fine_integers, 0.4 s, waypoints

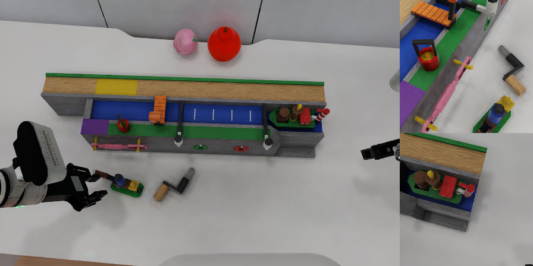R 342 -275 171, 20 7 -98, 33 -94 0, 39. L 261 256 94, 26 -43 -87, -85 -52 1, 31. Camera 112 40 771, 38 2 -93, 6 -100 0
34235,-27483,17076,-30464,-5166,-3281,3863,26090,25632,9406,24539,-13690,6510,3075

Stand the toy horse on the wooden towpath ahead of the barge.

34201,-27472,17065,-30453,-5180,-3286,3938,27896,22920,7600,24420,-13868,6653,2988
